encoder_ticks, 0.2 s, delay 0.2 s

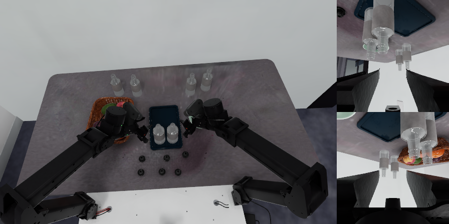R joints 28 69 48 -18 -11 -13, 306 -110 198, 55 56 -61, -71 70 0, 45. L joints -34 74 55 -18 12 11, 291 52 208, 48 -64 -60, 80 60 1, 46. Camera -93 -15 920, 51 -3 -86, -9 -100 -1
2362,2829,2599,1848,1920,1904,45,1656,2889,2673,1839,2189,2174,46

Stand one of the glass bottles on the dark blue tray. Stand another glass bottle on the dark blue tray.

2287,2897,2659,1855,1918,1905,55,1729,2940,2726,1828,2191,2173,55
